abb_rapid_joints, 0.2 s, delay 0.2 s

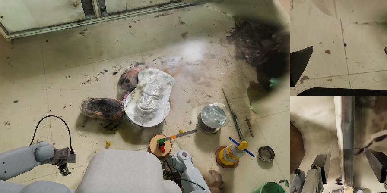R joints -75 67 8 95 125 7 70, 231 -145 30, -5 25 -97, -98 -18 0, 53. L joints -1 -7 89 -106 -18 19 26, 227 363 135, 4 -17 -98, -99 -17 -1, 101. Camera -7 -37 1476, 45 1 -89, 5 -100 2
T_ROB_R: MoveAbsJ [-75.4,66.7,8.1,94.9,124.6,7.5,70.0], vmax, fine, tool0;
T_ROB_R: g_MoveTo 53.3;
T_ROB_L: MoveAbsJ [-1.0,-7.4,89.3,-106.4,-18.2,19.4,26.1], vmax, fine, tool0;
T_ROB_L: g_MoveTo 101.4;

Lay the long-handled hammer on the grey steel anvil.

T_ROB_R: MoveAbsJ [-74.7,67.9,7.2,92.0,124.1,6.9,68.2], vmax, fine, tool0;
T_ROB_R: g_MoveTo 48.6;
T_ROB_L: g_MoveTo 101.1;
